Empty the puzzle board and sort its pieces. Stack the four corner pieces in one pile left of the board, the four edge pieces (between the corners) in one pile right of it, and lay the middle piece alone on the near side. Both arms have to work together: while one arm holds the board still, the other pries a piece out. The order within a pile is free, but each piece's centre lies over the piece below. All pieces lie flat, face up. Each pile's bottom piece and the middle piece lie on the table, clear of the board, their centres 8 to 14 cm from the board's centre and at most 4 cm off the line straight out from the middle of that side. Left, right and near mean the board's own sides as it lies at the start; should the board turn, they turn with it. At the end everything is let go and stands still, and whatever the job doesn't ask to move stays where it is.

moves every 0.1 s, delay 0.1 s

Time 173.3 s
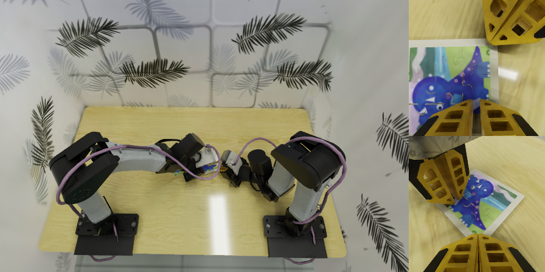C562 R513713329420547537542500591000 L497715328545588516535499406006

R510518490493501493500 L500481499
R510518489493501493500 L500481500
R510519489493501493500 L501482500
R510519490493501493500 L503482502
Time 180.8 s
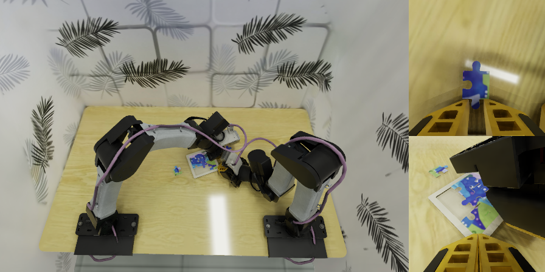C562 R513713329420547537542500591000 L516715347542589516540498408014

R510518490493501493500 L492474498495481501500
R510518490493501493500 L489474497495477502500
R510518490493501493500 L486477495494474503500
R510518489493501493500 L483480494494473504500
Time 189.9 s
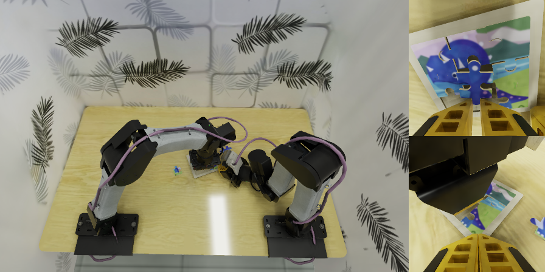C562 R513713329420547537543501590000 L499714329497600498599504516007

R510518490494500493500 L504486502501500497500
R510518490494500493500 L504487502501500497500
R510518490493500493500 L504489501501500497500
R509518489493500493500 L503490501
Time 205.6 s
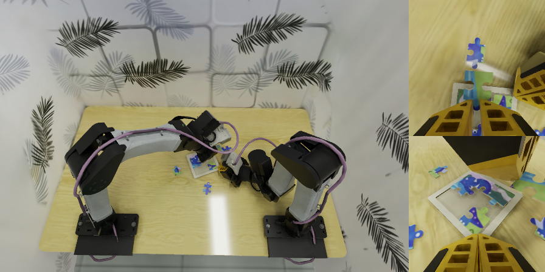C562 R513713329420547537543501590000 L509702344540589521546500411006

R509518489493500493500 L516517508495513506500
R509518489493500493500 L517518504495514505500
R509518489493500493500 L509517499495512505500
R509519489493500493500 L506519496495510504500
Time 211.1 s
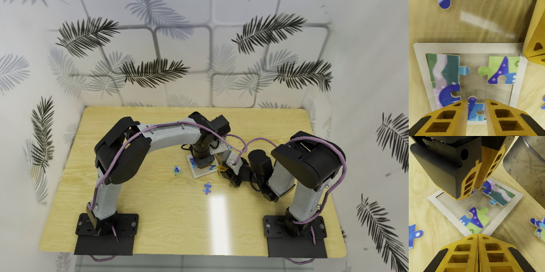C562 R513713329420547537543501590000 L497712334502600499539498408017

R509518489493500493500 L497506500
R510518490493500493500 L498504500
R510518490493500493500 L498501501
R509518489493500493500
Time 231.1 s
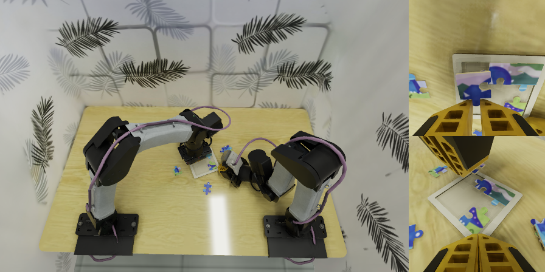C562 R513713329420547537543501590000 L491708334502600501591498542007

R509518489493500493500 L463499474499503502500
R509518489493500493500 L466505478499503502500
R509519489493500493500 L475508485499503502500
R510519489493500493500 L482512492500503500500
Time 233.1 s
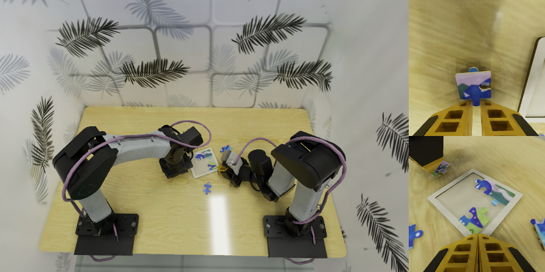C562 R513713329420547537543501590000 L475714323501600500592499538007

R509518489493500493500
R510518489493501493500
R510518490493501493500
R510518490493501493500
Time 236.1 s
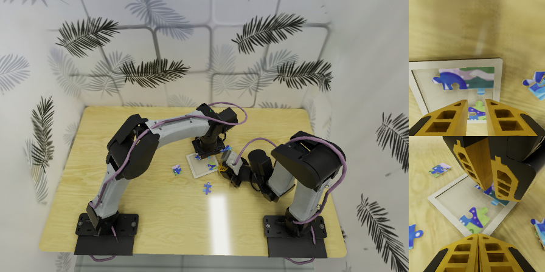C562 R513713329420547537543501590000 L503710340501600500594499535017

R509518489493500493500 L503513497
R509518489493500493500 L502513497
R509518489493500493500 L502510497
R509519489493500493500 L503507497
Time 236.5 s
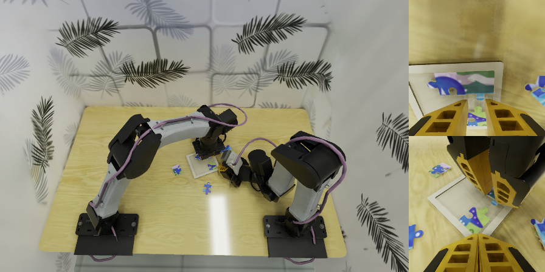C562 R513713329420547537543501590000 L503712340501600500594499535017

R510519489493501493500 L503505498
R510518490493501493500 L503505497
R510518490493501493500 L502505497
R510518490493501493500 L502504497
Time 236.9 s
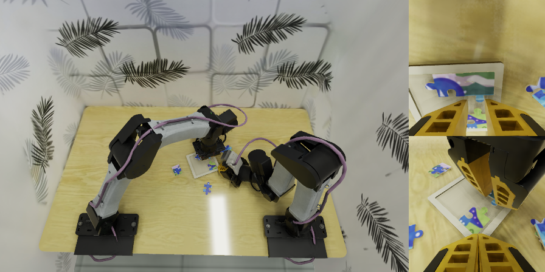C562 R513713329420547537543501590000 L504713339501600500594499535017

R509518489493500493500 L501502498
R510519490493500493500 L501501499
R510518490493501493500
R509518489493500493500
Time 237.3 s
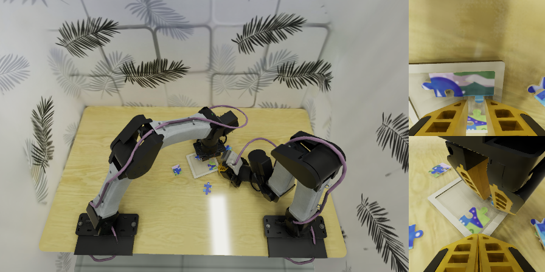C562 R513713329420547537543501590000 L504714339500600500593500536017

R509519489493500493500 L501503499
R509518489493500493500 L502505499
R509518489493500493500 L502508498
R509519489493500493500 L501506498
R509518490493500493500 L500504498
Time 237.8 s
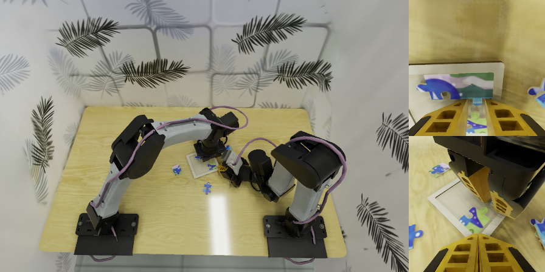C562 R513713329420547537543501590000 L504715339500600500593500536017

R510518489493500493500 L500503499
R509518489493500493500 L500503499
R509519489493500493500 L500503499499500501496
R509518489493500493500 L500503499
R509518489493500493500 L500503499
R509518489493500493500 L499503499
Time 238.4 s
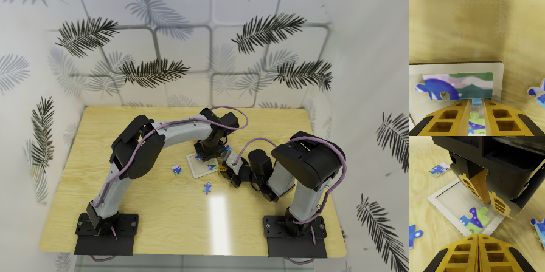C562 R513713329420547537543501590000 L505715339501600500593499536014

R509518489493500493500 L499503499
R509518489493500493500 L499503499
R509518489493500493500 L499503499500501501492
R509519489493500493500 L499503499500501501492
R509519489493500493500 L499503498
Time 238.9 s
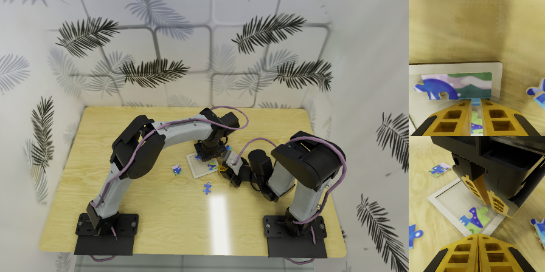C562 R513713329420547537543501590000 L505715339501600500593499536007

R509518489493500493500 L498503499
R510518489493500493500 L498503499
R510518490493501493500 L498503499
R509518489493500493500 L499503499
R509518489493500493500 L499503499
R509518489493500493500 L498503499
R509519489493500493500 L498503499
R509518489493500493500 L499503499
R509518489493500493500 L498503499
R510518489493500493500 L498503499
R510519489493500493500 L499502499
R509518489493500493500 L499498499499502502500
R509518489493500493500 L500493500499503503500
R509518489493500493500 L500487500499503503500
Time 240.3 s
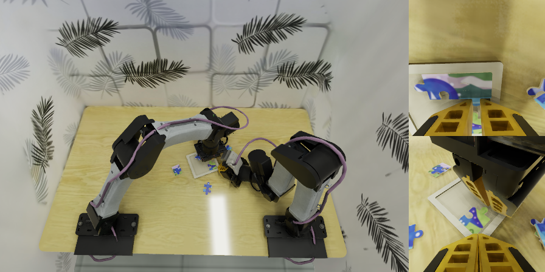C562 R513713329420547537543501590000 L505715339499600499593501536007

R509519489493500493500 L500481500500503502500
R509518489493500493500 L500481500
R509518489493500493500 L500482501
R509518489493500493500 L500484503
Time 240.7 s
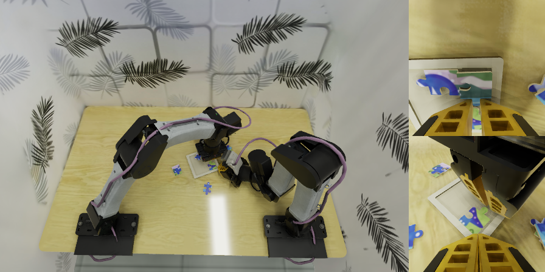C562 R513713329420547537543501590000 L505714338496600497594504535007

R509519489493500493500 L500484504502501498500
R509518489493500493500 L501485504503501498500
R509518489493500493500 L501487504502501498500
R509518489493500493500 L501488503503500498500
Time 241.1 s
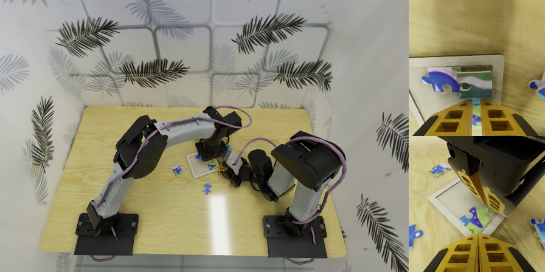C562 R513713329420547537543501590000 L504714338496600497594505533007

R510518489493501493500 L502488504503500498500
R510519490493501493500 L502490503502500498500
R510519490493501493500 L503492501
R510519490493501493500 L503494500
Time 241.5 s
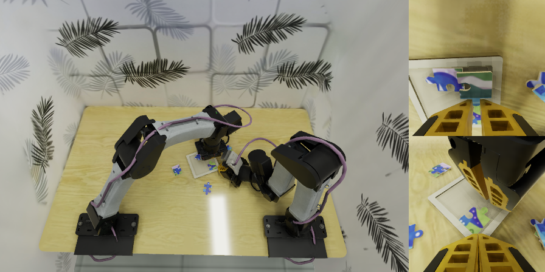C562 R513713329420547537543500590000 L504712339496600499594504533007

R510519490493501493500 L503498499
R510518490493501493500 L501503498
R510518490493501493500 L500506498
R509518489493501493500 L499506498
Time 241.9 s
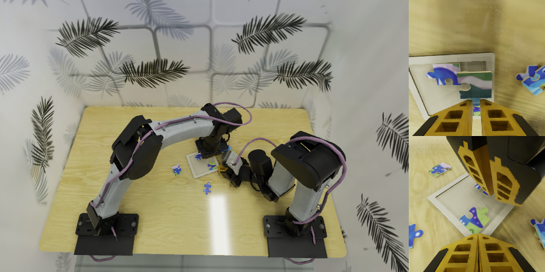C562 R513713329420547537543500590000 L505709339498600500594501533007

R510518490493501493500 L499506499
R510518490493501493500 L499505499
R510518490493501493500 L499505499
R510519490493501493500 L499505500
R510519490493501493500 L498505500
R510518490493501493500 L499505500
R510518490493501493500 L499505499
R510519490493501493500 L499505499
R509518490493501493500 L499504500
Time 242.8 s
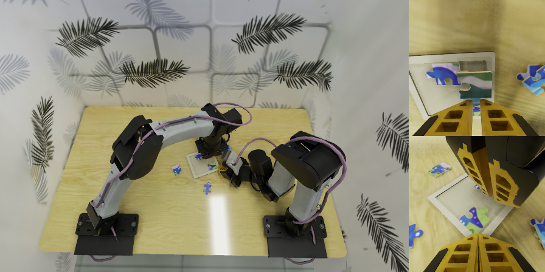C562 R513713329420547537543500590000 L505710339498600499594502533007

R509518490493501493500 L499503500
R510518490493501493500 L499503500
R510519490493501493500 L495497497
R510519490493501493500 L491491495
R510518490493501493500 L480488489
R510518490493501493500 L470484483
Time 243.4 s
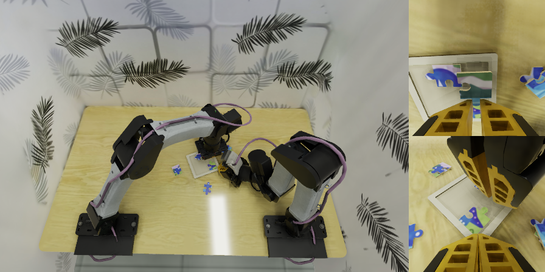C562 R513713329420547537542500591000 L504711338497600499594503533007

R510519490492501493500 L463479479
R510518490492501493500 L465475482504500495500
R509518490492501493500 L478477490505500493500
R509518489492501493500 L478483493505499494500
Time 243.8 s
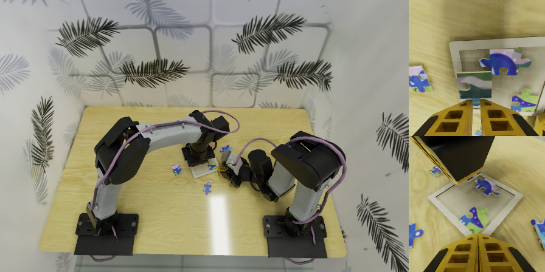C562 R513713329420547537542500591000 L491709330492600496594509533007

R509519489492501493500 L475489492504499494500
R510518490492501493500 L476492492503499495500
R510518490492501493500 L477492493504500495500
R510518490492501493500 L484492496505500494500
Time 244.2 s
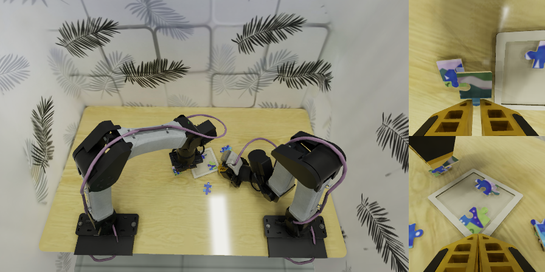C562 R513713329420547537542500591000 L482708325493600496594508533007

R509519489492501494500 L484494495504500495500
R509519489492501494500 L487497497504499495500
R509518489492501494500 L491499500504499495500
R509518490492501493500 L494499501504499495500
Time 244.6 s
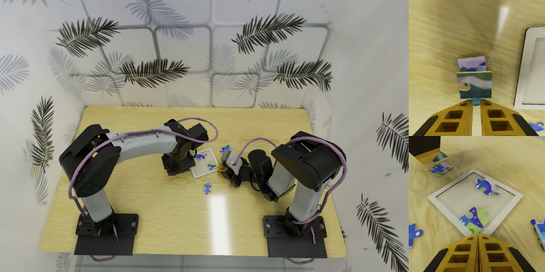C562 R513713329420547537542500591000 L475710322494600496594507533007

R509518490492501493500 L498499503504500495500
R510518490492501493500 L501499505504500495500
R510518490492501493500 L503500506504500495500
R510519490492501493500 L502499505504499495500
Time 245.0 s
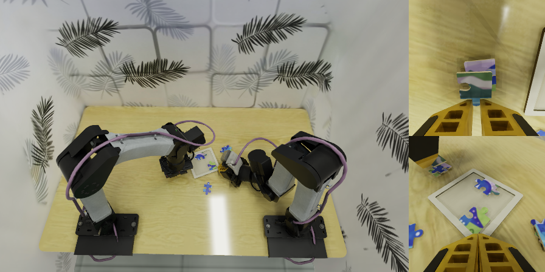C562 R513713329420547537542500591000 L474712322494600496594507533007

R509518489493501494500 L501501504503499496500
R509518489493501494500 L501503504503499497500
R509518489493501494500 L501502504503499497500
R510518490493501493500 L501501504503499497500
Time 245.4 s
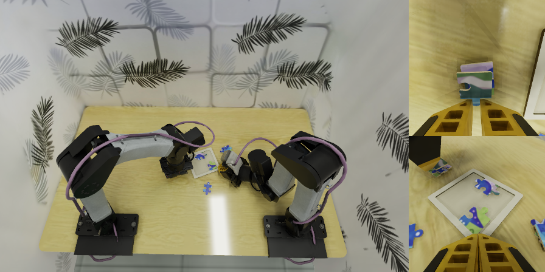C562 R513713329420547537542500591000 L475713322496600498594505532007

R510518490492501493500 L500500503502499498500
R510518490492501493500 L499499503
R509519490492501493500 L499498503
R509519489492501493500 L499498502
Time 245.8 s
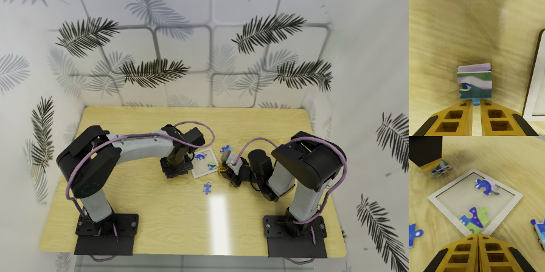C562 R513713329420547537542500591000 L475714322497600498594504533007

R509518489493501493500 L499498502
R510518490493501493500 L499498502
R510518490493501493500 L500497502
R510518490493501493500 L501496502
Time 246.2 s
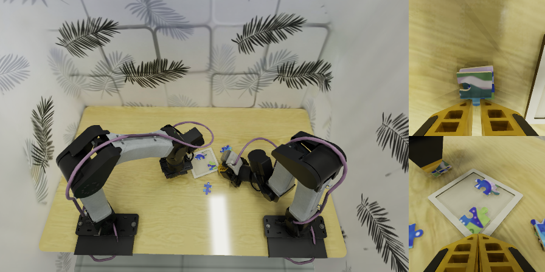C562 R513713329420547537542500591000 L474714322497600498594504533007

R510519490493501494500 L501496501
R510518490493501493500 L501497501
R510518490493501494500
R509519489492501493500
